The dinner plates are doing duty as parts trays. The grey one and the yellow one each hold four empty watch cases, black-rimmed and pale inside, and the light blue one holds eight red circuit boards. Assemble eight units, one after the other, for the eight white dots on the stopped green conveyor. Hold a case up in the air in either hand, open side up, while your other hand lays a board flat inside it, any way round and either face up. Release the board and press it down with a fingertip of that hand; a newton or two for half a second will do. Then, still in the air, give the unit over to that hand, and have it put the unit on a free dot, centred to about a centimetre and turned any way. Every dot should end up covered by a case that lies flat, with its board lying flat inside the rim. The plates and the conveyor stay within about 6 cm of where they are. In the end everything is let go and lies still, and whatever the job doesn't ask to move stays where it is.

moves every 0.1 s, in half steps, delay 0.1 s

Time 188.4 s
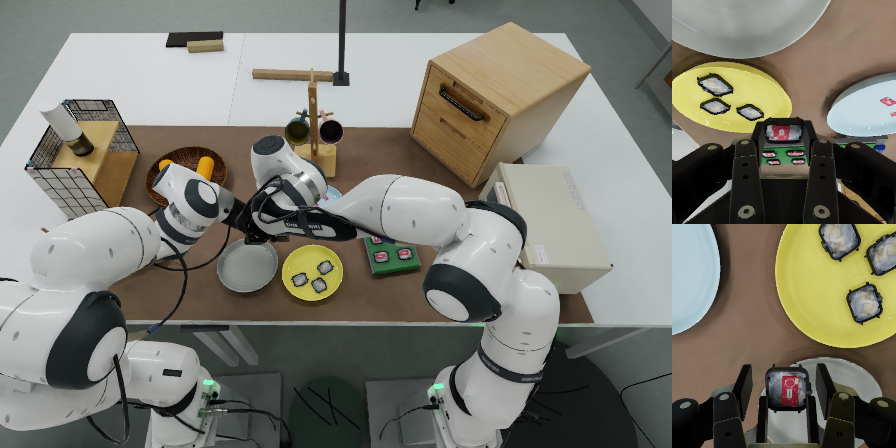C558 R470731388500600501500501400053e560635316 L463733386564576500499500600037e405622284

R483498535
R469504519
R466506505496496496500
R472506499496496496500
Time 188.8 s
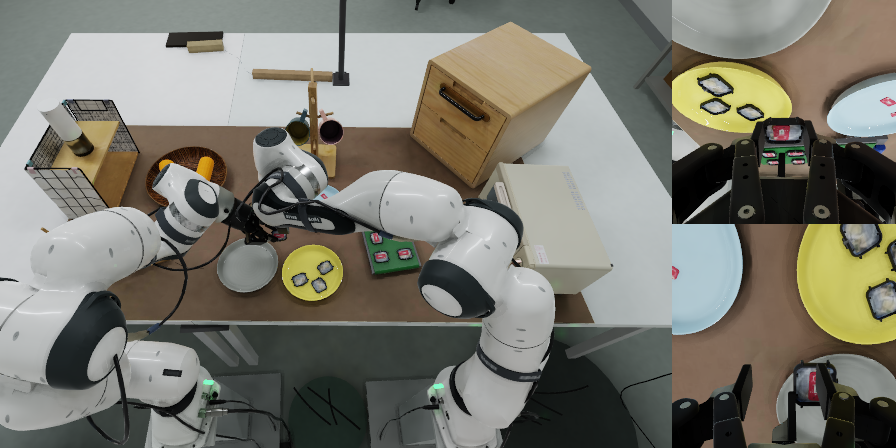C558 R468731393499600502499502400053e559636318 L463733386564576500499500600037e405622284

R482504497496496496500
R490500498
R496498498
R498498498
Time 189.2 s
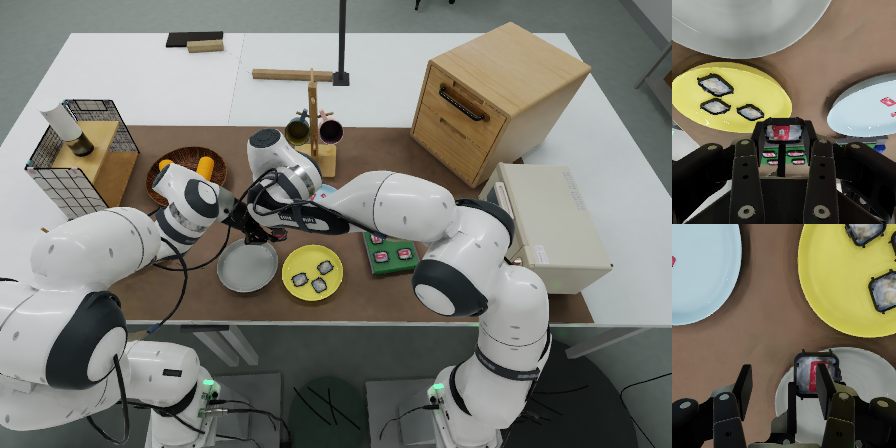C558 R466731393499600502500502400053e557638319 L463733386564577500499500600037e405622284

hold
R498506500
R498510500
R498516502
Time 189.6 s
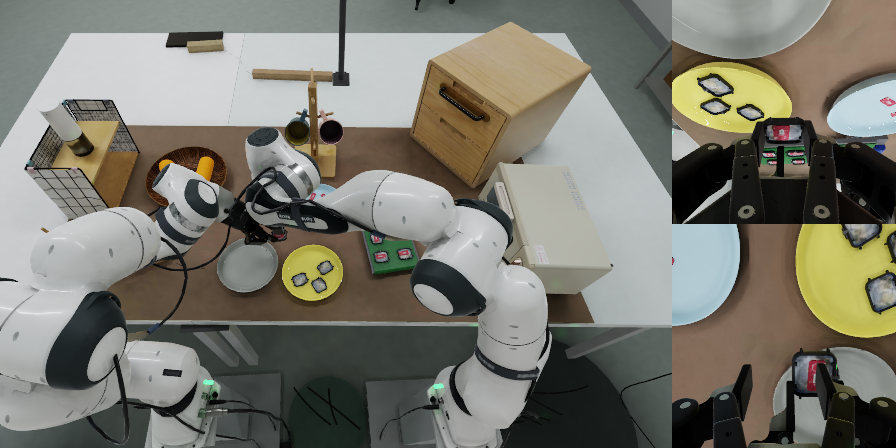C558 R466731393500600500500500400053e557638319 L463733386564577500499500600037e405622284

R500516502
R500516502
R500514502
R500510504
